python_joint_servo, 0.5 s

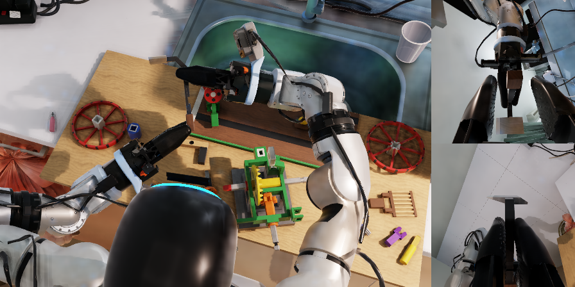R joints -85 -30 47 51 110 60 52, 329 66 281, -7 98 17, 53 18 -83, 9. L joints -70 96 -101 -55 43 38 32, 256 58 234, 64 -73 24, 52 19 -83, 36. Camera -90 -50 860, 47 8 -88, 16 -99 0
right.servo_j([-1.479, -0.517, 0.812, 0.894, 1.912, 1.053, 0.905])
right.gripper.move(0.009)
left.servo_j([-1.225, 1.677, -1.764, -0.954, 0.756, 0.664, 0.566])
left.gripper.move(0.036)

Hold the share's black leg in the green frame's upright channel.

right.gripper.move(0.000)
left.servo_j([-1.262, 1.580, -1.733, -0.925, 0.732, 0.708, 0.490])
left.gripper.move(0.035)
